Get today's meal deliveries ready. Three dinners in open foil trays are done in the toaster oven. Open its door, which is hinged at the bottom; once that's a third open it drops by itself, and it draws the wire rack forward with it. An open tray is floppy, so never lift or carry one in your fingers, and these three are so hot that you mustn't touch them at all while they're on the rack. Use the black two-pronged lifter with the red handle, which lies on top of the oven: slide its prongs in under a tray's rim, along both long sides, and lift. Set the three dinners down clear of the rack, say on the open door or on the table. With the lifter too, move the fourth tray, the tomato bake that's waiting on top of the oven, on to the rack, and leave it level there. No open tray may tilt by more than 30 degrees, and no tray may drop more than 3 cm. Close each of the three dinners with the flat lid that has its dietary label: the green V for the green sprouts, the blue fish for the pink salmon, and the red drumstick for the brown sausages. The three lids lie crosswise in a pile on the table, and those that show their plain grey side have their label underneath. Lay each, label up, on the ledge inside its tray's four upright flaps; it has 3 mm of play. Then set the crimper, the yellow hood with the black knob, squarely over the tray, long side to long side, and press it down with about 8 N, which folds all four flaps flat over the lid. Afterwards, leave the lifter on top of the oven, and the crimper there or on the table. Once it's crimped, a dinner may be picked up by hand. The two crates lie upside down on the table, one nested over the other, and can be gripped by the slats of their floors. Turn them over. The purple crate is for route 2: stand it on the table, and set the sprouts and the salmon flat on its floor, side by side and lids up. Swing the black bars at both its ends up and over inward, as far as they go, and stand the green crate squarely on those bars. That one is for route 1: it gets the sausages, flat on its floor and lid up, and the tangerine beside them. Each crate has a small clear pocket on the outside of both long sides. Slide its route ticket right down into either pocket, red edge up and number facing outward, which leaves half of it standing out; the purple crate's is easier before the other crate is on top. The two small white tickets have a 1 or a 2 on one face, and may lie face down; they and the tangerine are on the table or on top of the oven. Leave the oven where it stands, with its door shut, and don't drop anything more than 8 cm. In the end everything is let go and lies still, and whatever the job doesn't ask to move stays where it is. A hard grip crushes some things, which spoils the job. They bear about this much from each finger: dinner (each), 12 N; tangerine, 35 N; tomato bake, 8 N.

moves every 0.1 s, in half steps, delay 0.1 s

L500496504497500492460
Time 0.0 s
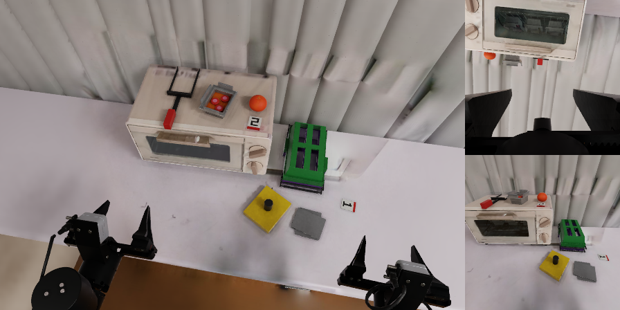C558 R573642292524508597403503523084 L451637311520510598402511519084

L503494510496498486460
L506484517495496474462
L507476521494494466481
L505470526493492461493
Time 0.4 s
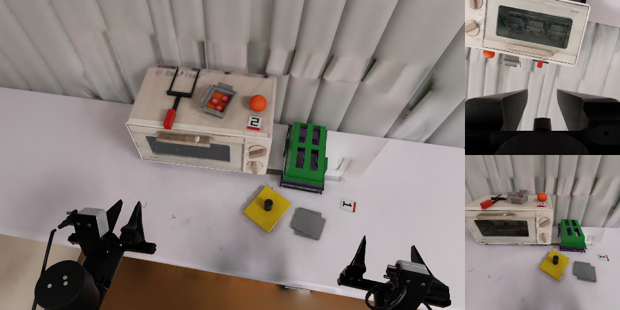C558 R573642292524508597403503523084 L451638313519513597404521516036

L508472529493494459500
L510476531493494459500
L512480533493492457500
L512482537491492457500
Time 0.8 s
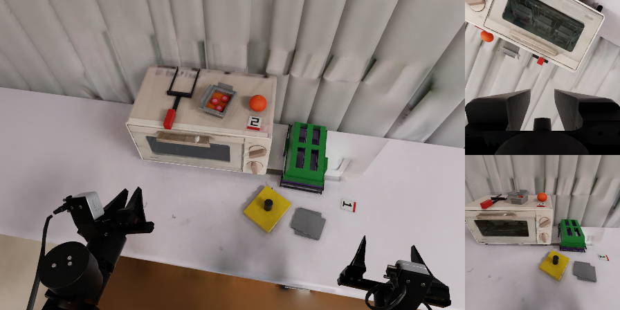C558 R573642292524508597403503523084 L453635318519515597412546510032

L513484539491492459500
L515488541493492459500
L517494540493490459500
L519496542493490459500
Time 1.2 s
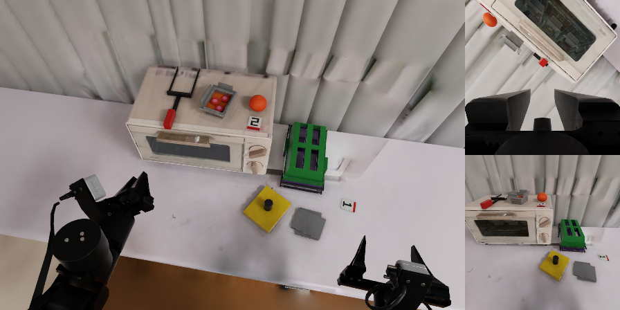C558 R573642292524508597403503523084 L456634325518518597426567501032

L519498544493490459500
L519506544493490459500
L522510546493490457500
L524516546493490457500
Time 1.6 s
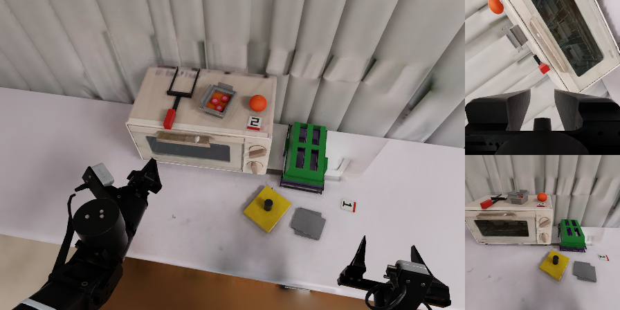C558 R573642292524508597403503523084 L460636333516520597445583492032

L525518543493490459500
L525524541491488459500
L525526539493488461500
L515518524497492474500
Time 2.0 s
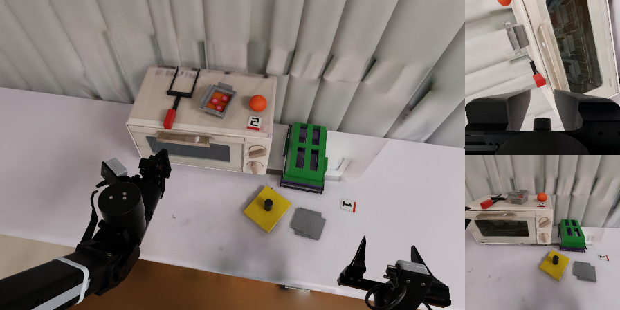C558 R573642292524508597403503523084 L465641341516523596469594483032

L512516519497494478500
L513516521498494480500
L514520518496494482500
L512514515496496486500
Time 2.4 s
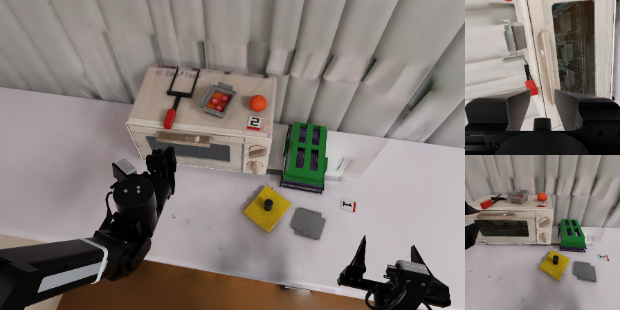C558 R573642292524508597403503523084 L468645345515523596484596479032

L507512511497496488500
L507512509497496490500
L507514509499496492500
L507514509499498492500
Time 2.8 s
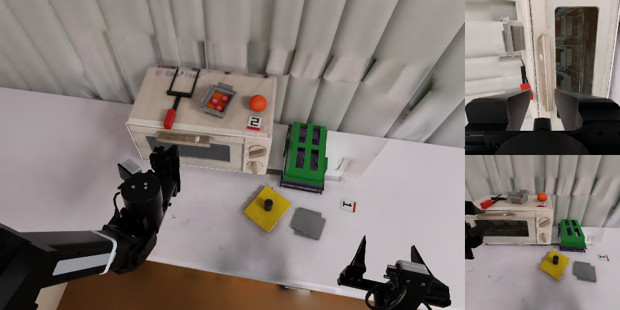C558 R573642292524508597403503523084 L470647347514524596492597477032

L507512509497498492500
L505508505497498494500
L504508502
L502508500
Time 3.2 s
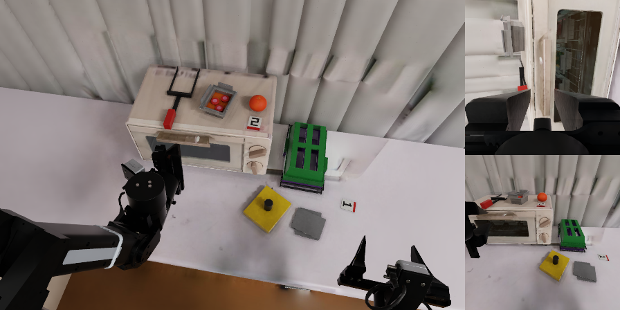C558 R573642292524508597403503523084 L471648349514524596497597476032

L500506500
L500506500
L500508500
L500506500
hold
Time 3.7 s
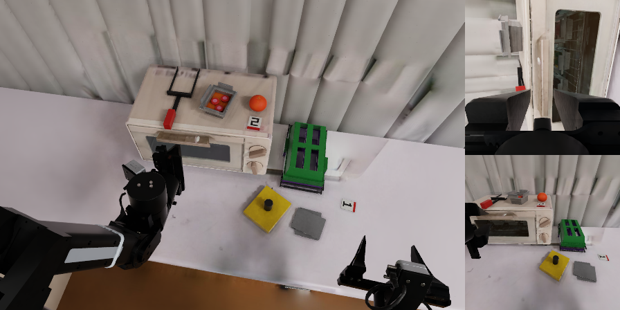C558 R573642292524508597403503523084 L471649349514525596497597476032

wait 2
L504504514502500500493
L507508527502500500493
L506506534
L506504532
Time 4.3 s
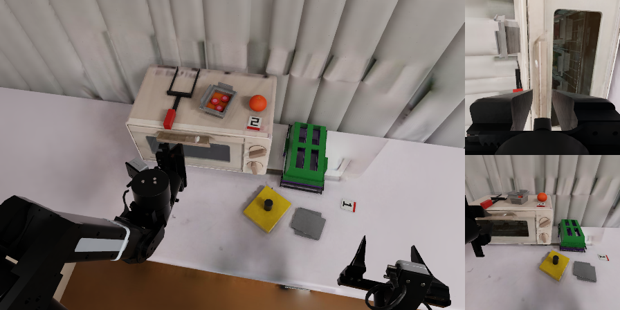C558 R573642292524508597403503523084 L472650352514524596497597476026

L505504526
L504504520
L504504514
L503504512
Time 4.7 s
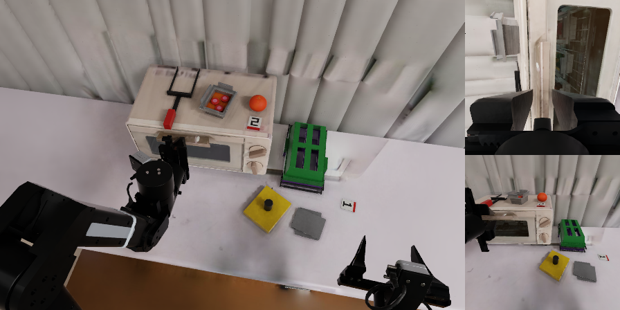C558 R573642292524508597403503523084 L472651357513524596497597476026

L502504514500500500500
L502502514
L502504514
L501504508500500500492
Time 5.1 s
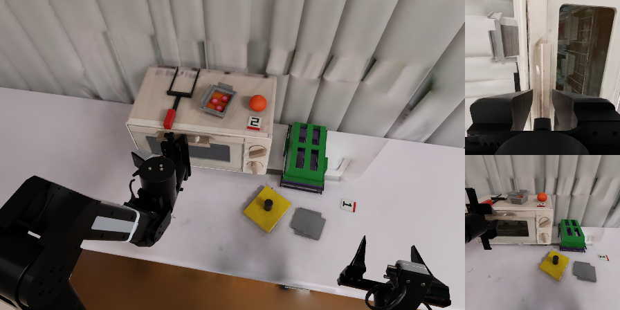C558 R573642292524508597403503523084 L473651359513524596497597476026

L500504502500500500492
L500502500500500500486
L502500500500500500488
L500500500500500500488
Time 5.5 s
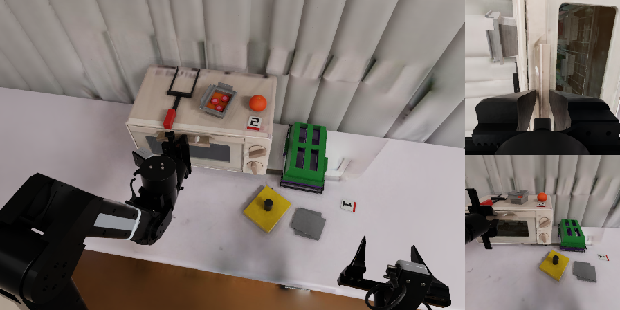C558 R573642292524508597403503523084 L473652360513524596497597476018

L500500500500500500492
L502500500500502500492
L500500500500502500492
hold
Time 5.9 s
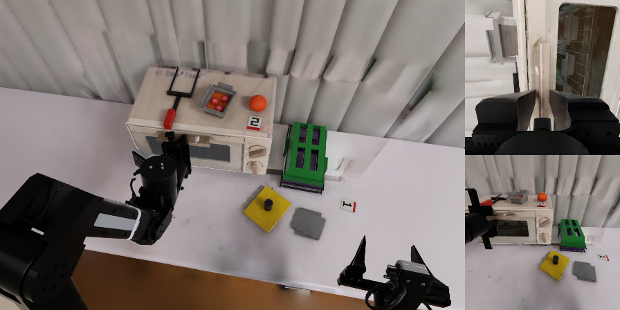C558 R573642292524508597403503523084 L473652360513524596497597476018

hold
hold
hold
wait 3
L499504488496498500490
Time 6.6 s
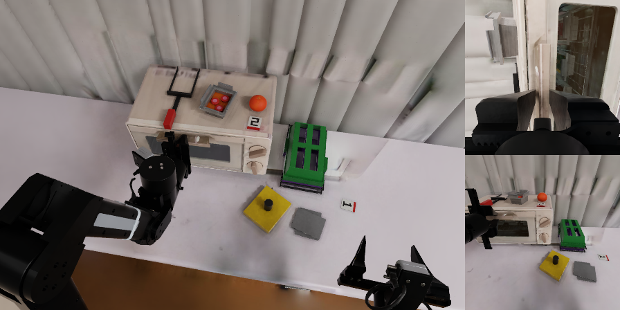C558 R573642292524508597403503523084 L473652360513524596497597476018

L497506474494498501490
L495514456490500501490
L494518448488498501490
L494524446484498502490
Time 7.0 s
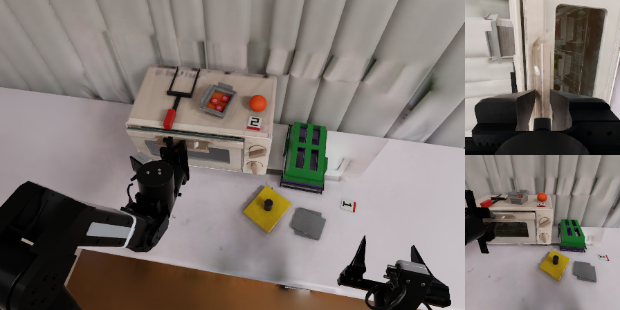C558 R573642292524508597403503523084 L472653355514527595496596473020

L493528444482498502490
L493532444480498502490
L494534446478498503490
L494536448476498503490
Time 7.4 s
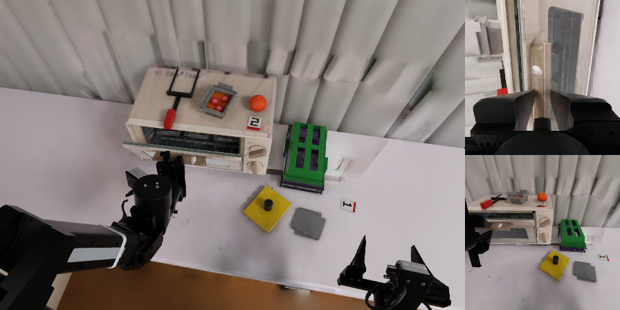C558 R573642292524508597403503523084 L471656345513536593495593465021

L494538450476498503490
L492540453476498503487
L492546453476500503491
L494536468482500502537
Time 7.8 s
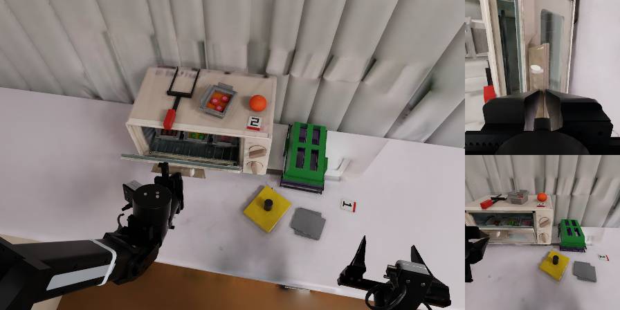C558 R573642292524508597403503523084 L470660337513545588494589455006

L496524484488498501540
L500508496496498500530
L500500500500498500510
hold
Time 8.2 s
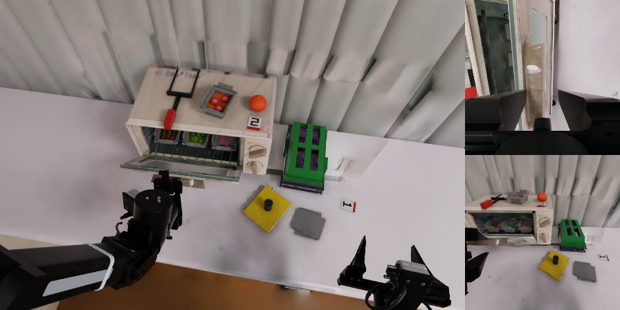C558 R573642292524508597403503523084 L469664334512552585492585449043

L500496502
L500496502
L500496502
L500492496500502504500
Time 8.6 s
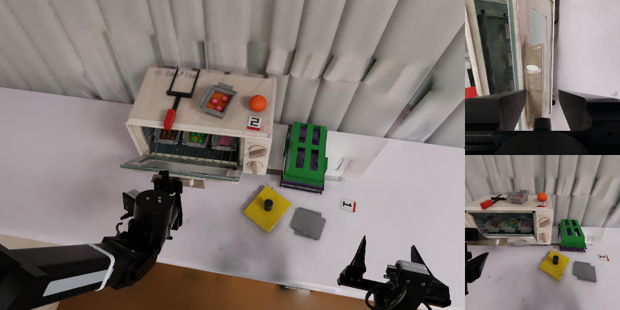C558 R573642292524508597403503523084 L469664333512552585493586449044

L499488488499506510500
L495484478496512521500
L494488470493516527500
L492496463490520531500
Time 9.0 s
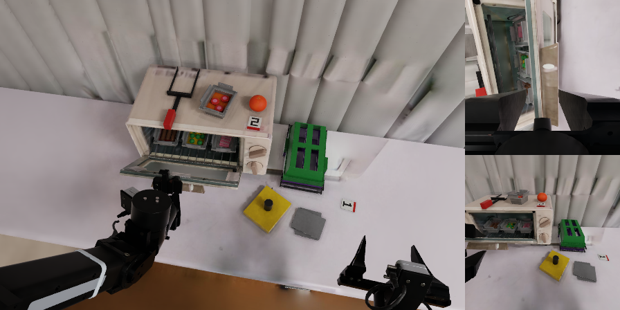C558 R573642292524508597403503523084 L469660332513551585486586450044

L491496461490520533500
L493494461490520533500
L493496463488520532500
L492496463488520532500
